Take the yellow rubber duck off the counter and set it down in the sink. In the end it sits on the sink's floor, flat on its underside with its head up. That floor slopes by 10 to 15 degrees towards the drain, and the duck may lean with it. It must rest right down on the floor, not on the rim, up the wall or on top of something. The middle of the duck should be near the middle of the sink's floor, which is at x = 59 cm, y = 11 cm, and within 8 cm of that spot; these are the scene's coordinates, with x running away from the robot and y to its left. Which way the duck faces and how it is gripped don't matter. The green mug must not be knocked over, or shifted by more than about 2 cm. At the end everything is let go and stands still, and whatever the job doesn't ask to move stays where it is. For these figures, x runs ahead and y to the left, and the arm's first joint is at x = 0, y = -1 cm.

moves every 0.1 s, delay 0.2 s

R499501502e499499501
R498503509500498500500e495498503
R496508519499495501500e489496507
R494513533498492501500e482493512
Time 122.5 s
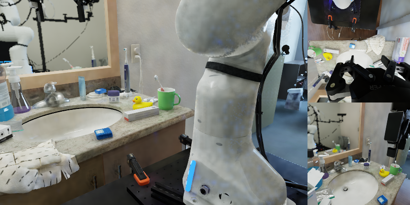C517 R449496383504600501428504431088e555419329

R493519548498489502500e475490518
R494525561498487502500e468489525
R496531570498485502500e464488531
R500537577498483501500e461489537
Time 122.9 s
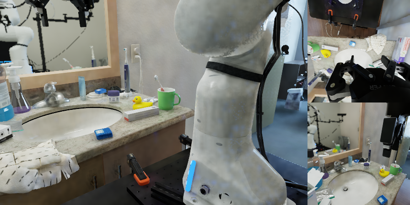C517 R448499388503600500432502427088e552418331

R504542583498481501500e459490543
R510545587499480501500e459493548
R515548590500479502500e460495553
R522551591500479502500e463499556
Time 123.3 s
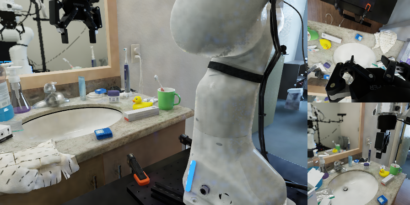C517 R449511412500600498445498416088e541415341

R529553589501479501500e466502558
R535555585501479500500e470506559
R540555580502479500500e474509559
R543554573502480500500e479511557
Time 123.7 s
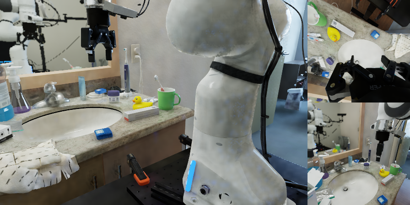C517 R457526437498600498462497407088e532414355

R545552566502481499500e483513554
R544548558502482499500e487514549
R541542550502484499500e491514544
R535535541502486499500e494513537
